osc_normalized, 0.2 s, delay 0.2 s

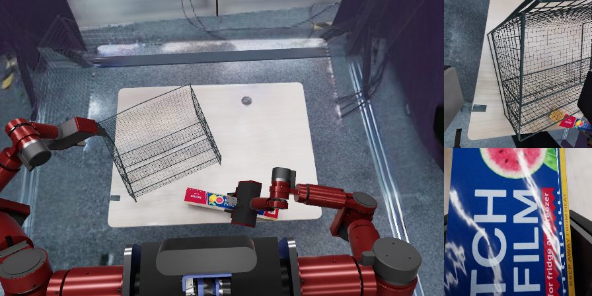R 273 -63 46, 22 49 -84, 96 -23 12, 50. L 469 388 251, 28 -33 -90, 19 -90 39, 77. Camera 6 -28 1291, 36 -1 -93, -4 -100 -1

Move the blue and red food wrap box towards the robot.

[0.001, -0.002, 0.000, -0.002, 0.006, 0.002, -0.10, 0.000, 0.000, 0.000, 0.000, 0.000, 0.000, -0.99]
